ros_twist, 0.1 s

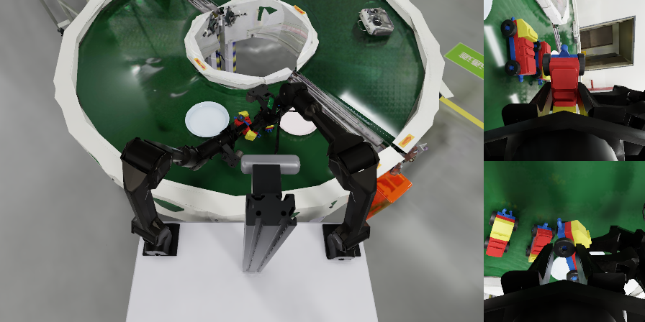R 369 -22 136, 14 37 -92, -68 71 18, 27. L 379 28 107, 69 -70 -20, 0 -28 96, 31. Camera -191 30 936, 47 0 -88, 3 -100 1

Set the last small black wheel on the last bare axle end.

right_twist: {linear: {x: -0.001, y: 0.003, z: -0.011}, angular: {x: 0.00, y: 0.00, z: 0.00}}
right_gripper: {position: 0.015}
left_twist: {linear: {x: 0.000, y: 0.000, z: 0.000}, angular: {x: 0.00, y: 0.00, z: 0.00}}
left_gripper: {position: 0.015}
